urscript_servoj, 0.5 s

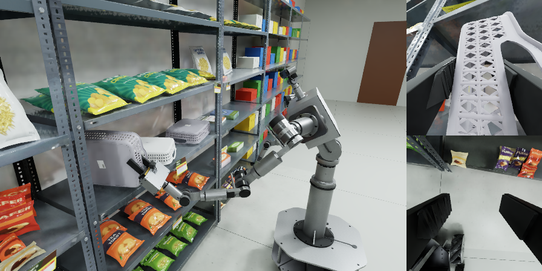R joints 117 -89 -58 -78 10 52 -10, 525 -426 -424, 32 -3 -95, 0 -100 3, 72. L joints 16 69 -141 -46 22 -47 -19, 844 719 159, 70 22 68, 20 -97 11, 49. Base. Head 26 32. Camera 206 1488 615, 36 -87 -34, -92 -38 0
servoj([2.0451, -1.5497, -1.0118, -1.3620, 0.1818, 0.9069, -0.1698]) # right
rq_move(0) # right
servoj([0.2794, 1.2028, -2.4533, -0.7999, 0.3810, -0.8287, -0.3251]) # left
rq_move(81) # left
set_base([0.000, 0.000, 0.0000])
set_head([0.4485, 0.5618])

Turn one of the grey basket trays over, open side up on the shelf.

servoj([0.2846, 1.2347, -2.4628, -0.8666, 0.2779, -0.7196, -0.5175]) # left
rq_move(232) # left
set_base([0.000, 0.000, -0.0001])
set_head([0.4479, 0.5605])
